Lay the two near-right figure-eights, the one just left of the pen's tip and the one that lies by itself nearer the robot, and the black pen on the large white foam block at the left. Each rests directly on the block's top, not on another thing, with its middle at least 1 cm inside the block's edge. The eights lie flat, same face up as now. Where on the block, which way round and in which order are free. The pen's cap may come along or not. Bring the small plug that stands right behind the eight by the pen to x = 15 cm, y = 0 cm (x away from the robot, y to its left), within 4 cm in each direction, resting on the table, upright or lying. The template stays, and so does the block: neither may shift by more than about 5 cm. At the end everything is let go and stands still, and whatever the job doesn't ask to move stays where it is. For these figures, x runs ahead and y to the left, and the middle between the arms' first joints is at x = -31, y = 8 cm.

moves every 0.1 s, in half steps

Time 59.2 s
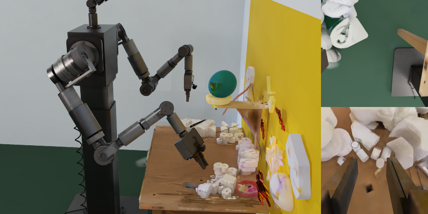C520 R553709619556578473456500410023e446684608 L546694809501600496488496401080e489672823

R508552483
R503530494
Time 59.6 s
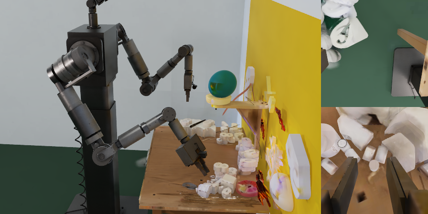C520 R554715617555579472455500411023e445685608 L546694809501600496488496401080e489672823

hold
R502518498
R505536493
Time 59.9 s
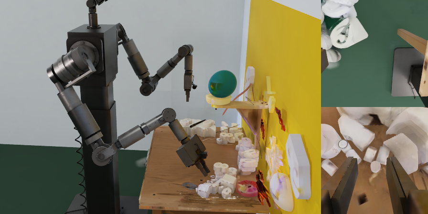C520 R555716617556578472455500411023e444685608 L546694809501600496488496401080e489672823

R503542494
R505540493
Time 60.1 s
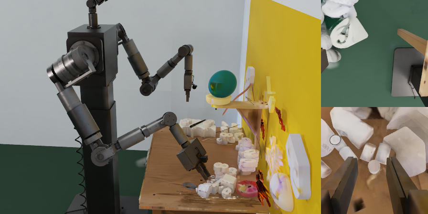C520 R555720616555579472455500411023e443685608 L546694809501600496488496401080e489672823

R506532495
R502522498
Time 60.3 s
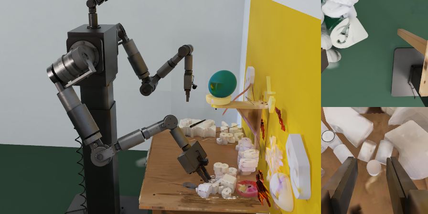C520 R556723616555579473455500411023e443686608 L546694809501600496488496401080e489672823

R500510498500500500495
R500504500500500500495
